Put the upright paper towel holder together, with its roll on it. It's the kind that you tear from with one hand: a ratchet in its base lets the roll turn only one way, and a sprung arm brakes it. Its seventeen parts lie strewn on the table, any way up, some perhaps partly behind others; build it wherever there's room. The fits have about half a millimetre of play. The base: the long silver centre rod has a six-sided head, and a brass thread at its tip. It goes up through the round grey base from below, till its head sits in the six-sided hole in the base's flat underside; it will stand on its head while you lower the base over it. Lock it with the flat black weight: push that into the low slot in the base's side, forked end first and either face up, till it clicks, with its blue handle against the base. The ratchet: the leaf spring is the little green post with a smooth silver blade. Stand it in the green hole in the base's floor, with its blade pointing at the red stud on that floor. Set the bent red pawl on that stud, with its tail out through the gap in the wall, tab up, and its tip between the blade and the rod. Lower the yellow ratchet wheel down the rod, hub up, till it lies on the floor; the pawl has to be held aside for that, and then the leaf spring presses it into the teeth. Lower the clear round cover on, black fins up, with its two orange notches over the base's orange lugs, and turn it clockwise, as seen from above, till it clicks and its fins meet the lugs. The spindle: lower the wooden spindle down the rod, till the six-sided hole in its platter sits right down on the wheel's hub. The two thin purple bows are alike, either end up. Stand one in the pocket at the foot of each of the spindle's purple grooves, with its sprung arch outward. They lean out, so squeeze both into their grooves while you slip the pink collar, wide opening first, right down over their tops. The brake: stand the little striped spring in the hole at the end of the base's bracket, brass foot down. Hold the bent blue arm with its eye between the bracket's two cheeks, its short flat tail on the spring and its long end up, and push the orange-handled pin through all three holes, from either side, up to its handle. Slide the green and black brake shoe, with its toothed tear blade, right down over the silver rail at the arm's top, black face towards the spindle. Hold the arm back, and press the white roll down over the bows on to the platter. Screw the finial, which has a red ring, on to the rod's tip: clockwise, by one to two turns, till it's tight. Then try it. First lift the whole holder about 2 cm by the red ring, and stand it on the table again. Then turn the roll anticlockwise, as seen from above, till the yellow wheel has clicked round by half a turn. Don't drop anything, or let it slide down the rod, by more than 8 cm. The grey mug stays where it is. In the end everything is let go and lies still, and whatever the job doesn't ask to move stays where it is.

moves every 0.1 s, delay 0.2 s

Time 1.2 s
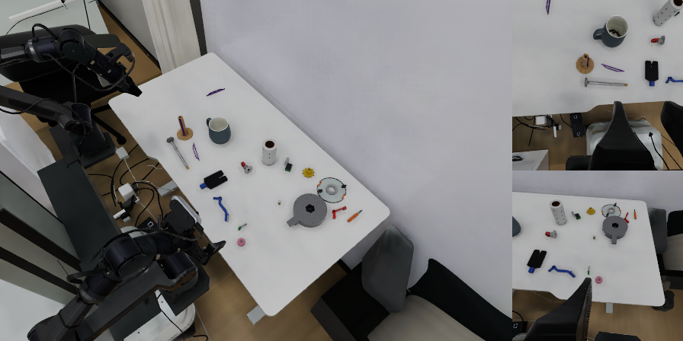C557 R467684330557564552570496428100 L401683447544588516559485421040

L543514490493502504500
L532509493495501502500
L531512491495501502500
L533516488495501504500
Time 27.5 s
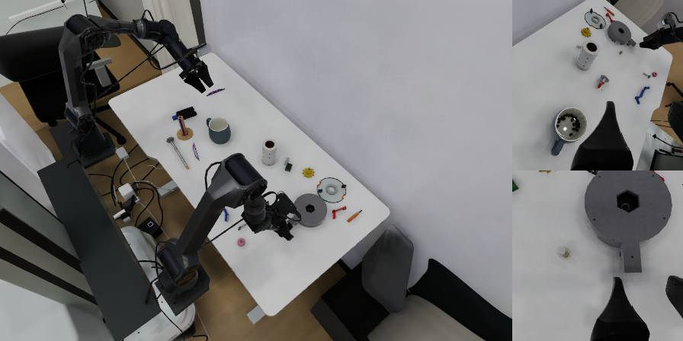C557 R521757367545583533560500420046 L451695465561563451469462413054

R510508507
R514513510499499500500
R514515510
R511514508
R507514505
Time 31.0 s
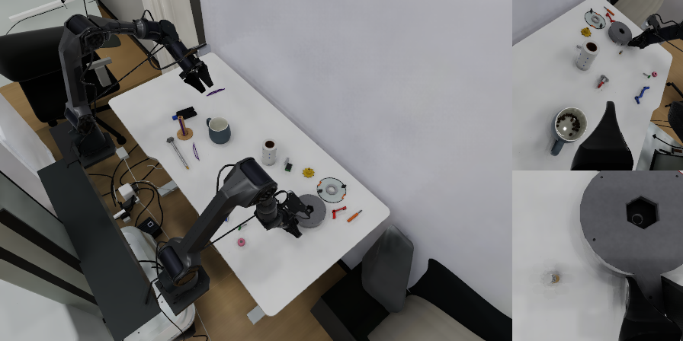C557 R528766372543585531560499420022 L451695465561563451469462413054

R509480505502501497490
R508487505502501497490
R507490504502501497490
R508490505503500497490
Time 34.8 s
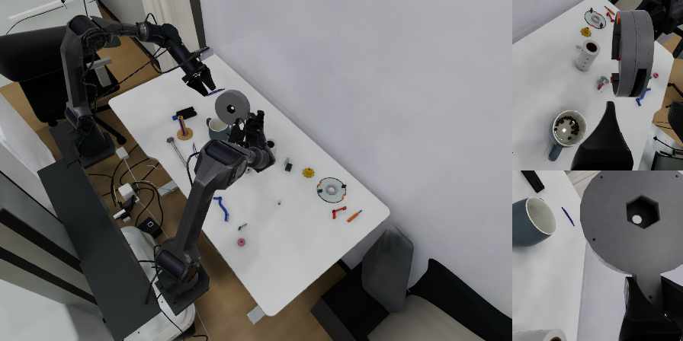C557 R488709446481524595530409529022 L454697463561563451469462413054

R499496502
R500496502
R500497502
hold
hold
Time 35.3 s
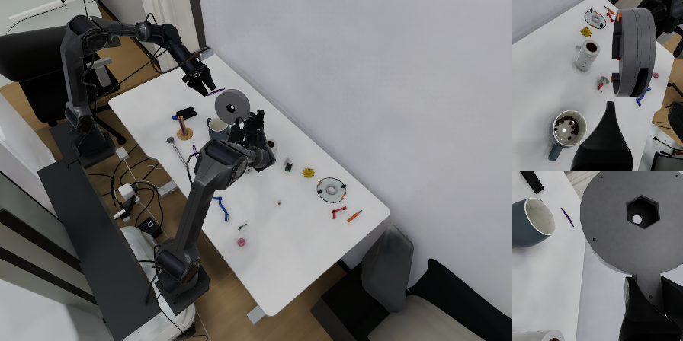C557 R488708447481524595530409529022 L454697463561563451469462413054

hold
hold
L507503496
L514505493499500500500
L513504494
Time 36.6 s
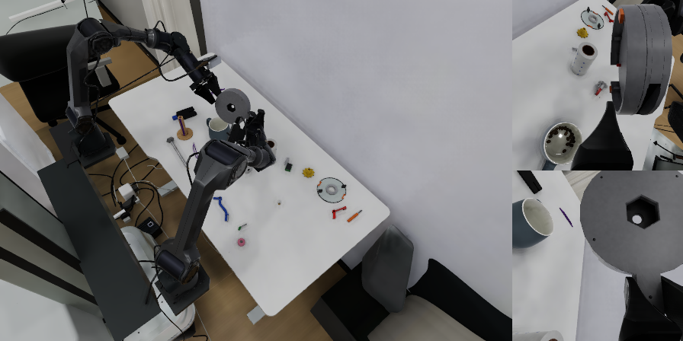C557 R488708447481524595531409529022 L460702458560562450468461414054

L508502500
L506500501
L505498502
L504497503
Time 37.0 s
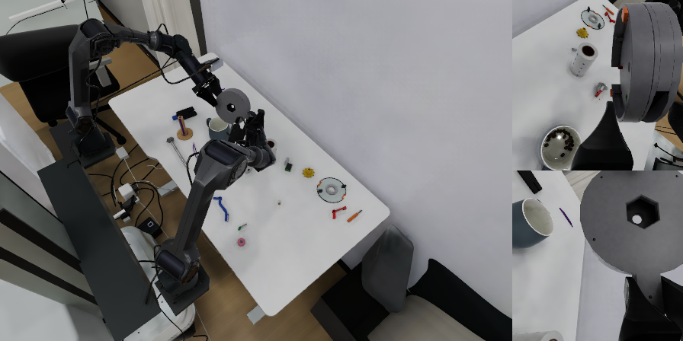C557 R488708447481524595531409529022 L462704457560562450469460414054

L503497503
L503497503
L503497503
L503497503
L502498502
hold
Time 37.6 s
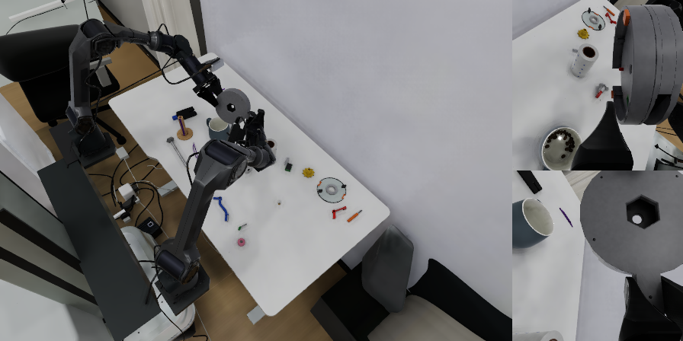C557 R488708447481524595531409529022 L462703457561562451469461413054

hold
L500500501500500500460
L500500500500500500460
L500500500500500500460
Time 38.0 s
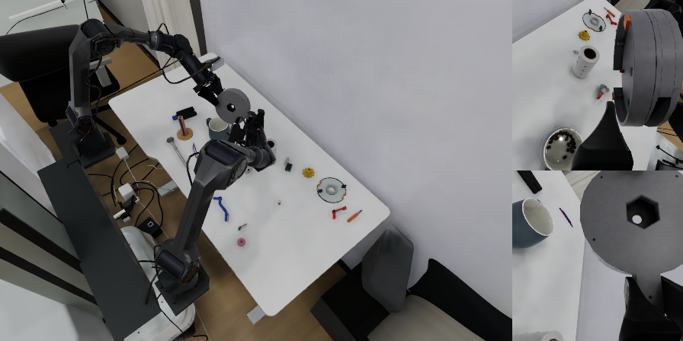C557 R488708447481524595531409529022 L463703457561562451469462413042

L500500500500500500468
L500500500500500500468
L500500500500500500468
hold
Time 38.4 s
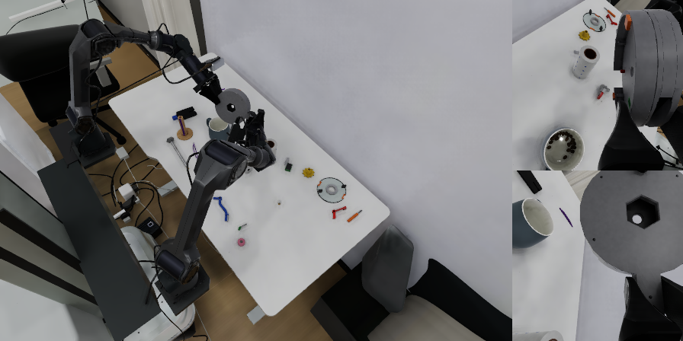C557 R488708447481524595531409529022 L463703457561562451469462413033

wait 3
R500500500500500500514
R500500500501500500514
R500500500501500500512
R499504499
R499504499
R499504499
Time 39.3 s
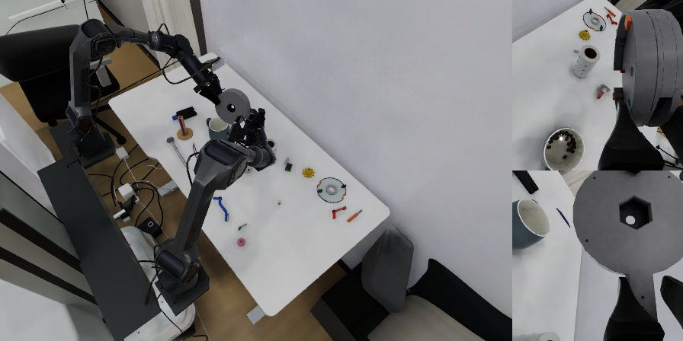C557 R489707447481522596531409527035 L463703457561562451469461413033

R499503499
R499503499
R499503499
R499503499
R499503499
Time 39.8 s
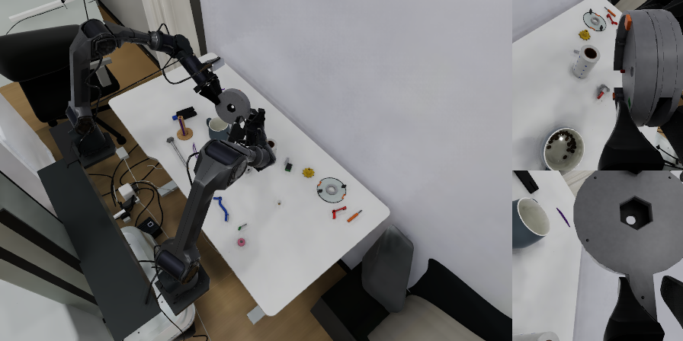C557 R489707447481522596531409527035 L463703457561562451469461413033

R499503499
R499502499
R499503499
R499502499
R499502500
R500502500
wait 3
R502500494 L504497499493493504490
R505498488 L509495499487487508490
R509496479500502501500 L515491499477477513490
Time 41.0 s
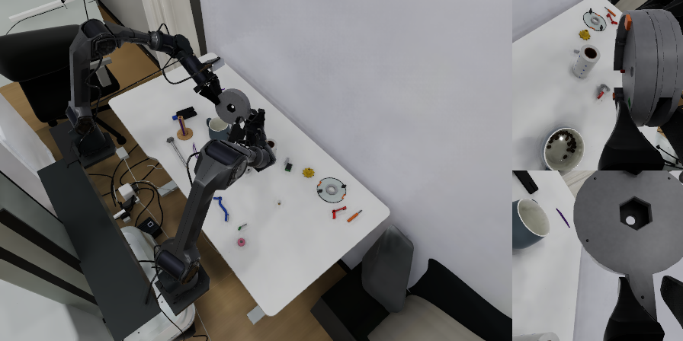C557 R489707447481522596531409527035 L463703457561562451471460413033

R512493473500503502500 L521487500470470515490
R524491473499510509508 L525485500464466518490
R533491476498516516508 L526485501461464519490
R544491482498525527505 L525484501460465519490
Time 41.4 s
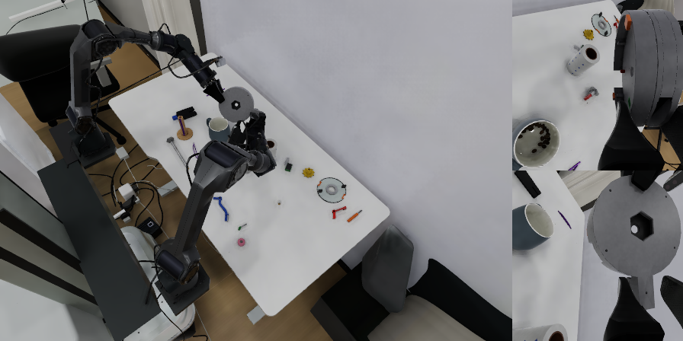C557 R490706440482521596536410527038 L468700457565559452504434425033

R553492487499531535500 L524484501459465519490
R551496489499531534500 L524483500459467518490
R546499490499527530500 L524483500458467518490
R531501491499518519500 L523483500457468518490
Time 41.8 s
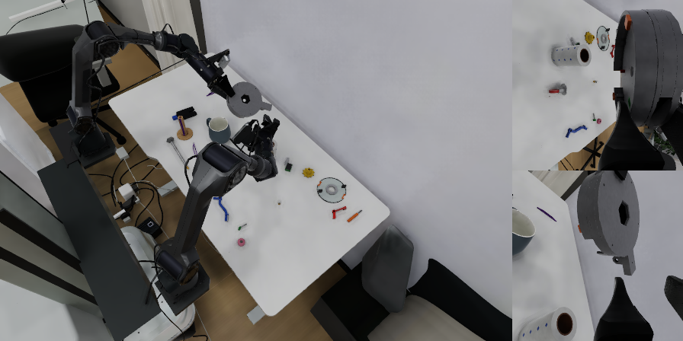C557 R503703436502520598568428513043 L475695457571553454544415470033

R519501493498510510500 L523483500456469518490
R511501495498505503500 L522482500455471517490
R509501496498503501500 L522482500455471517490
R508501496 L521482500454472517490
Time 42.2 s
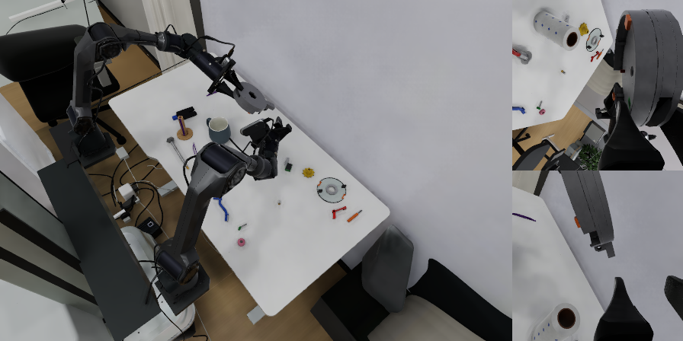C557 R508703435512522597580440503043 L482691457577547456562427529033

R508501496 L521482499454473516490
R506501497 L520481499453475516490
R504500498 L519481498453475516490
L519481498452477516490
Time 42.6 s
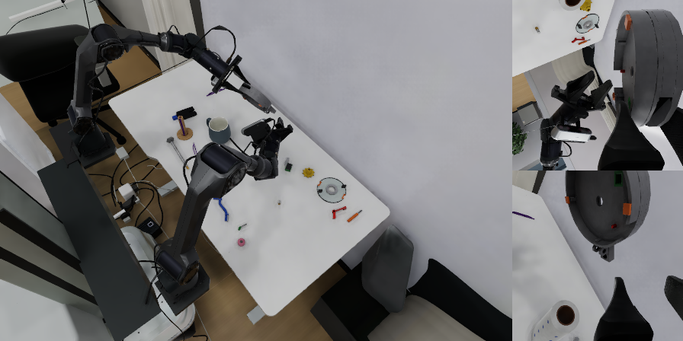C557 R510703434514523596580440503043 L488686457581541459555467576033

L518481498452478515490
L516483499459481513490
L513486499465484511490
L509490500478490506490
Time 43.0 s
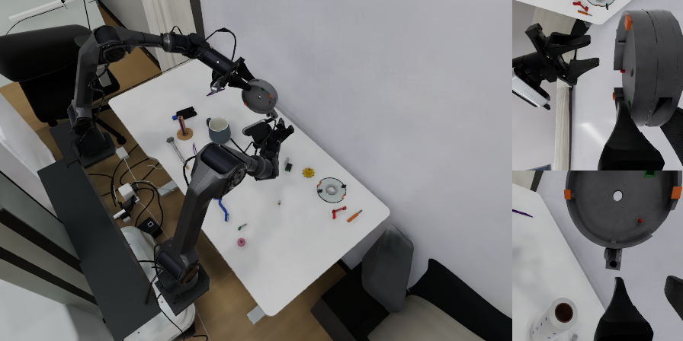C557 R510703434514523596580440502043 L493681456585535461534519592033

L506493500489495502490
L504496501496498500490
L503496501
L503496501
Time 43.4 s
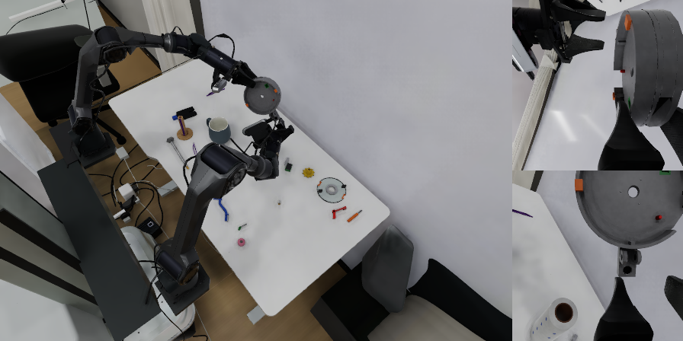C557 R510703434514523596580440502043 L495680456586534462525537590033

L503496501
L502497500
L501498500
hold
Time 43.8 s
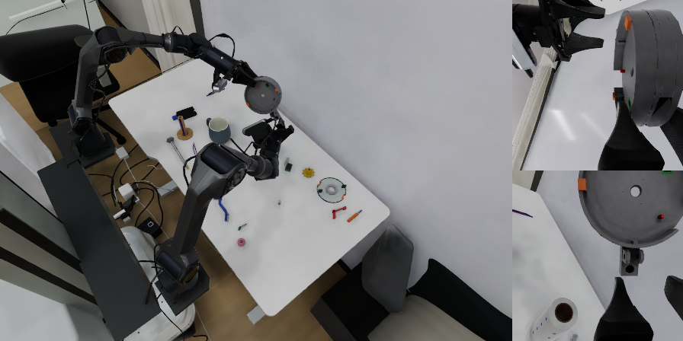C557 R510703434514523596580440502043 L495679456587533462525537590033

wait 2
R498499509
R496499517501499501500
R497498517
R496502518
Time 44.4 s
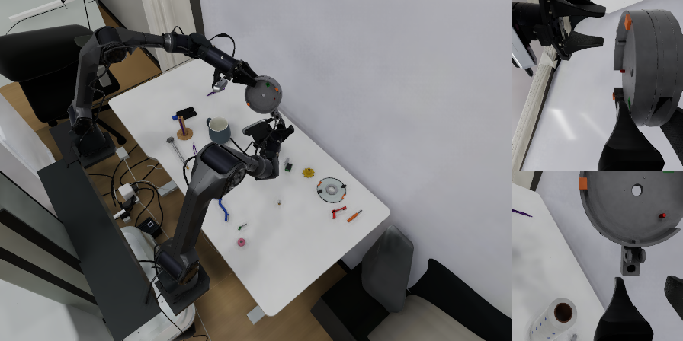C557 R511702435515523596580440502043 L495679456587533462525537589033

R497505517
R498506517
R498505516
R498505513
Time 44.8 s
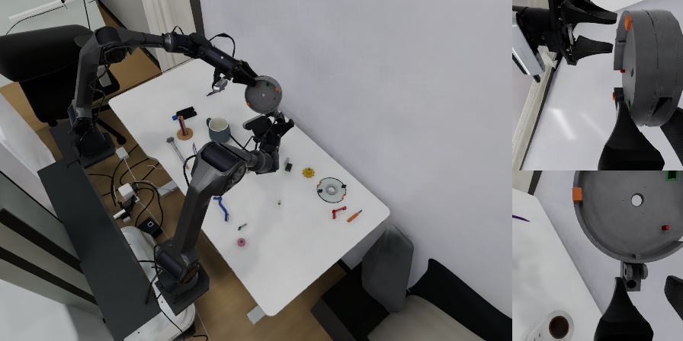C557 R511702440514522597580440502043 L495679456587533462525537589033

R499505512
R499506511
R499506511
R499506510
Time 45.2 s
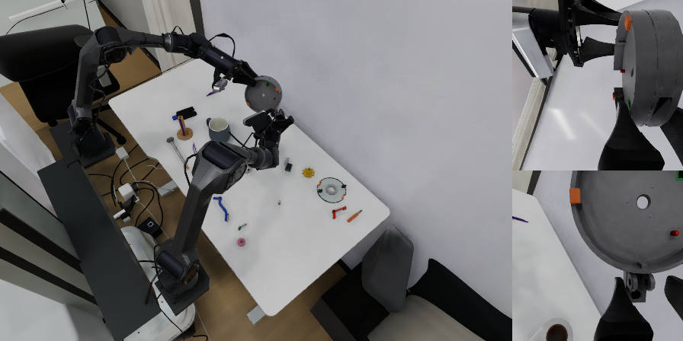C557 R511702444514522596580440502043 L495679456587533462525537589033

R498505507
R498504505
R498504503
R498504503
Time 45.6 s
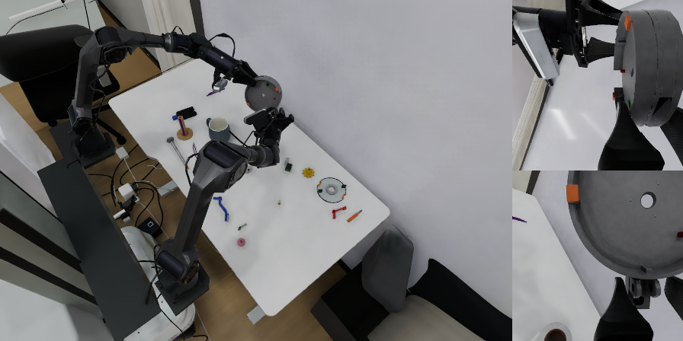C557 R511703445514522596580440502043 L495679456587533462525537589033

R497504503
R498504503
R498504503
R499502502
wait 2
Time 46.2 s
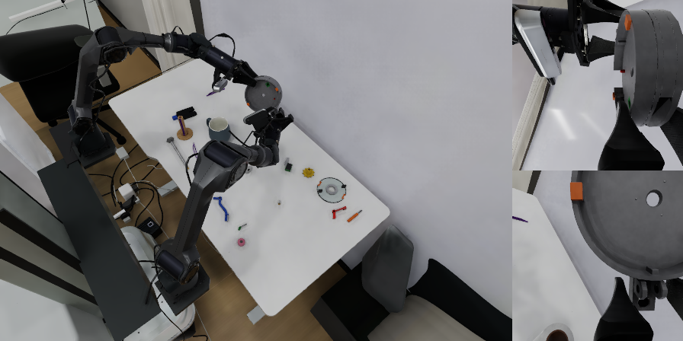C557 R511704446514523596580440502043 L495679456587533462525537589033

R500500500500500501460
R500500500500500501460
R500500500500500501471
R500500500500500500478
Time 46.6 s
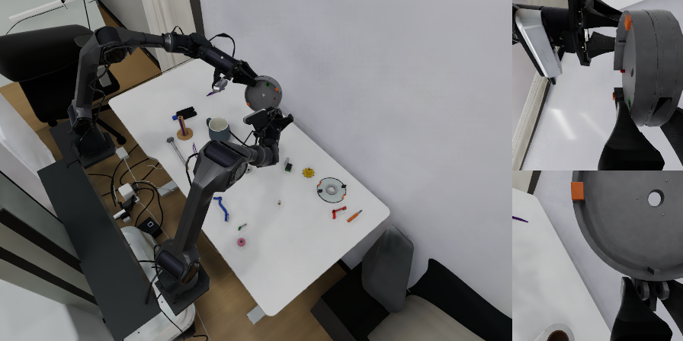C557 R511704446514523596581441502022 L495679456587533462525537589033

R500500500500500500478
R500500500500500500478
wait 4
L500500500500500500514
L500500500500500500514
L500500500500500500512
R499495500 L499503499
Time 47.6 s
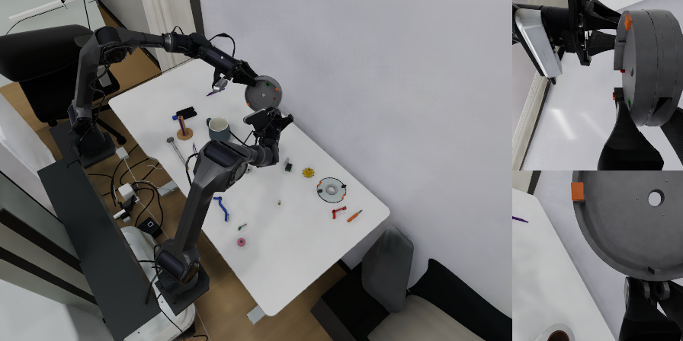C557 R511705446514525596581441503022 L496678457587532463525537589044

R498491501 L499504499
R498492501 L499504499
R499492501 L499504499
R499493501 L499504499
R499493501 L499504499
R499493501 L499503499
R499495500 L499503500
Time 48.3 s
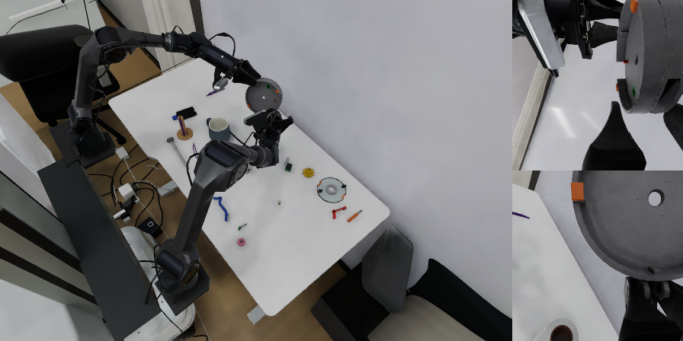C557 R511706446514525596581441503022 L496678457587532463525537589045

R499497500 L499503500
L499502500
hold
hold
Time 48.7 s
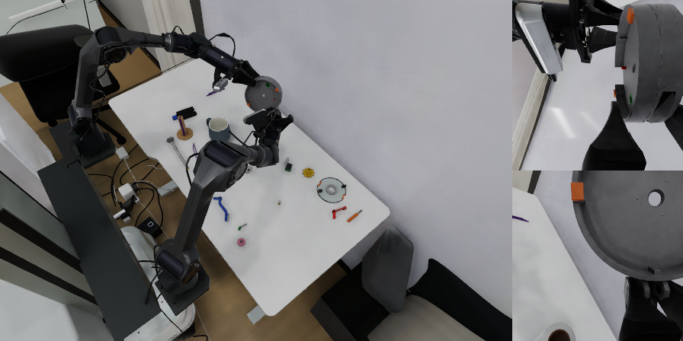C557 R511704446514523596581441502022 L496679456587532462525538589045

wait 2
L495498503
R501500500 L489497507
L481495509501501500500
L475494510502501500500
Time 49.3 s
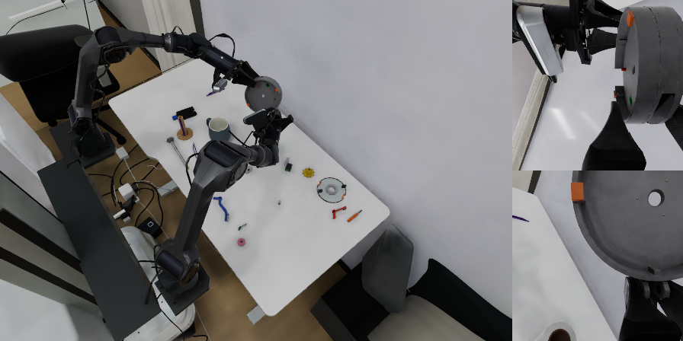C557 R511704446514523596581441503022 L495679456587533462525538589045

R514506493494505496490 L474506501508506501488
R526511486488510491490 L476518490513512503488
R539522473477515486490 L479536478520519505493
R547530462468519484490 L480548467524524506500
